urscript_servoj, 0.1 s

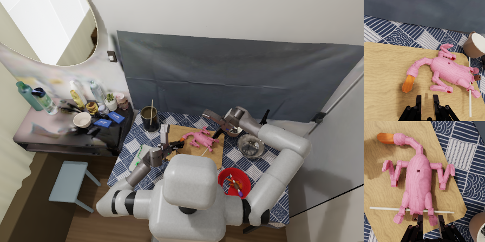R joints 111 37 -129 -89 82 44 24, 487 -144 120, 14 26 -96, 86 -50 -1, 25. L joints -6 32 31 -123 -79 38 42, 434 57 104, 67 -47 -57, -24 -87 43, 19. Camera -181 10 1243, 56 4 -83, 7 -100 0
servoj([1.9324, 0.6472, -2.2456, -1.5454, 1.4239, 0.7729, 0.4263]) # right
rq_move(163) # right
servoj([-0.1046, 0.5512, 0.5447, -2.1537, -1.3813, 0.6709, 0.7412]) # left
rq_move(186) # left

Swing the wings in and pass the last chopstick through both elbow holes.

servoj([1.8917, 0.8351, -2.2446, -1.6081, 1.3538, 0.5117, 0.4265]) # right
rq_move(160) # right
servoj([-0.1610, 0.5379, 0.4433, -2.1690, -1.4657, 0.7866, 0.9245]) # left
rq_move(183) # left
